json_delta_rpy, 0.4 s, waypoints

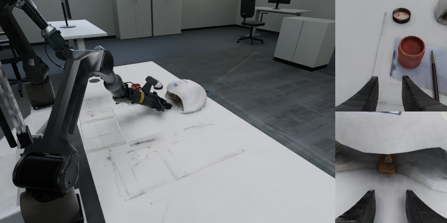R 450 69 16, 88 5 -48, 7 -100 1, 32. L 288 282 104, 79 9 -61, 11 -99 0, 25. Camera 58 -661 458, 42 76 -50, 88 -48 0

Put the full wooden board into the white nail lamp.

{"right": {"position": {"x": -35.4, "y": 2.3, "z": 22.0}, "rotation": {"roll": 1.1, "pitch": -1.2, "yaw": 0.1}, "grip": 0.34}, "left": {"position": {"x": -0.3, "y": 0.0, "z": -0.2}, "grip": 0.27}}
